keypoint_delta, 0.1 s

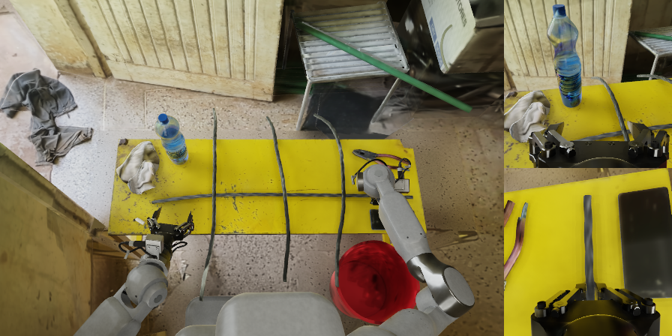R 465 1385 466, 27 95 17, -3 19 -98, 12. L -206 1187 351, 10 57 81, 99 0 -12, 88. Camera 1407, 2 92 38, 100 -2 0

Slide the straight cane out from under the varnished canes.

R533500494502501490502497513
